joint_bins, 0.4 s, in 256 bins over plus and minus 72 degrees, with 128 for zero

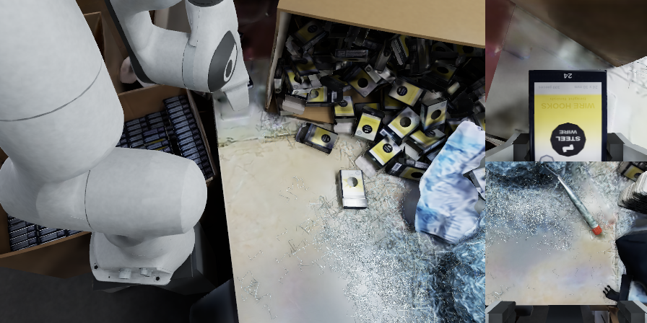R joints -1 -37 0 -160 -1 120 44, 322 -186 292, -4 -1 -100, 1 -100 1, 78. L joints 77 10 -15 -161 -6 178 99, 188 523 73, 10 8 -99, 23 -97 -6, 53. Camera 153 12 749, 6 41 -91, 99 -14 0

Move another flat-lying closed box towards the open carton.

128 128 128 128 128 128 128 255 88 127 148 115 110 132 83 166
